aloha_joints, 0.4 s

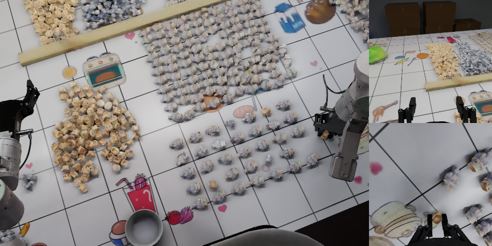R joints 15 77 -46 -101 -36 -29 58, 279 -412 17, 0 0 -100, 57 82 0, 16. L joints 0 12 2 -102 -11 28 -5, 563 210 155, 95 -18 -27, -18 -98 1, 70. Camera 110 7 877, 34 -13 -93, -36 -93 0
[-0.007, 0.203, 0.040, -1.784, -0.194, 0.486, -0.094, 1.00, 0.259, 1.346, -0.799, -1.771, -0.630, -0.503, 1.015, 0.23]

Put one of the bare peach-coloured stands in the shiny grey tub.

[-0.007, 0.203, 0.040, -1.784, -0.194, 0.486, -0.094, 1.00, 0.267, 1.381, -0.787, -1.805, -0.591, -0.503, 1.034, 0.00]
